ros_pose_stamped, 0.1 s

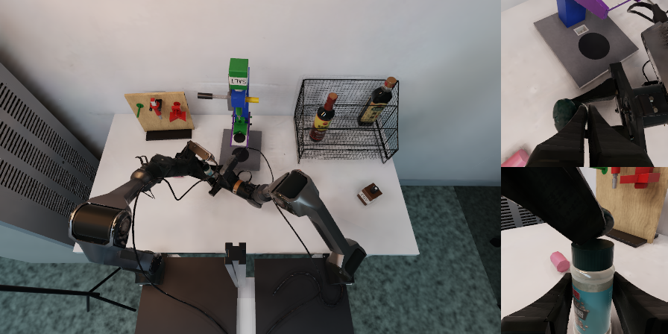R 337 146 54, 51 84 -17, 85 -52 -1, 38. L 329 145 118, 44 -46 -77, -66 -75 7, 0. Camera -110 0 965, 46 -2 -89, 0 -100 2
right_pose: {position: {x: 0.3372, y: 0.1462, z: 0.0540}, orientation: {x: -0.667, y: -0.373, z: -0.560, w: 0.319}}
right_gripper: {position: 0.0376}
left_pose: {position: {x: 0.3287, y: 0.1451, z: 0.1185}, orientation: {x: 0.885, y: -0.320, z: 0.303, w: 0.150}}
left_gripper: {position: 0.0000}

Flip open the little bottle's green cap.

right_pose: {position: {x: 0.3348, y: 0.1438, z: 0.0520}, orientation: {x: -0.664, y: -0.382, z: -0.560, w: 0.315}}
right_gripper: {position: 0.0219}
left_pose: {position: {x: 0.3417, y: 0.1556, z: 0.1375}, orientation: {x: 0.889, y: -0.302, z: 0.325, w: 0.111}}
